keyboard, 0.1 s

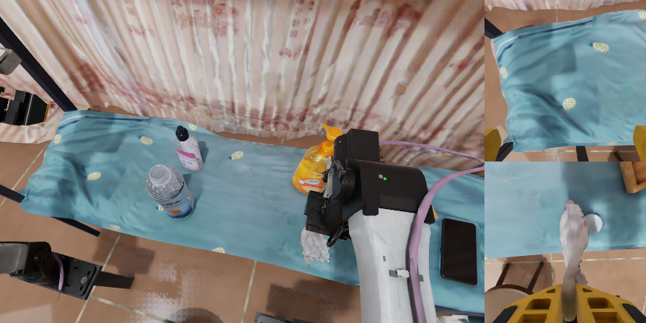R 163 502 135, 3 99 10, 96 0 -27, 8. L -457 400 348, 10 88 46, 97 1 -24, 94. Camera 702, 0 87 48, 100 0 0

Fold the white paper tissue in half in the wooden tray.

R> d15 s1 e4 x8
